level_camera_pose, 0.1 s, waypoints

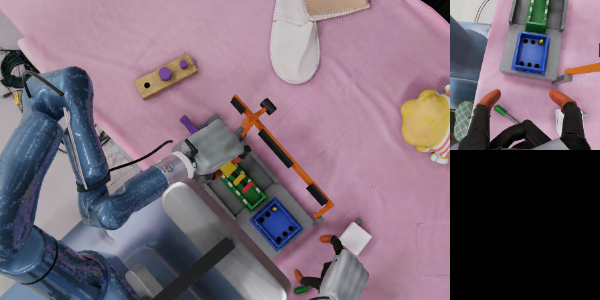R 171 1267 -21, -37 89 27, 63 2 78, 73, tips 29 86 131, 23 148 140, 4 69 73, -14 77 68, -33 79 67. L 4 1253 157, 15 97 -20, 79 0 61, 28, tips -18 94 117, -2 120 149, 7 71 81, 25 77 72, 45 80 77. Camera 1374, 0 99 15, 100 0 0
R543817245463589527563502578073t500500500i500500500m500500500r500500500l500500500 L501813289515597480579500561028t500500500i500500500m500500500r500500500l500500500

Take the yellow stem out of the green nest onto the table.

R543817245463589527563503578079t500501499i500499500 L498811294517597481576499565000
